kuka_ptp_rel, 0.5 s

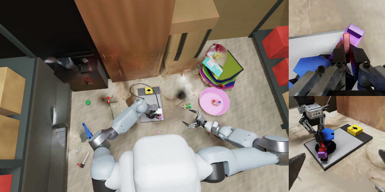R joints -49 12 -50 88 50 47 -15, 317 -272 232, 58 74 -36, 79 -61 1, 101. L joints 35 -74 29 -72 17 25 56, 372 -94 91, -6 -47 -88, -99 13 0, 8. Camera 51 38 1493, 34 -2 -94, -11 -99 -1

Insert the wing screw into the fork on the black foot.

R: GRIP(100.7)
L: PTP_REL {A1 -0.14, A2 -0.07, A3 0.16, A4 0.06, A5 0.17, A6 -0.06, A7 0.13}
L: GRIP(22.9)
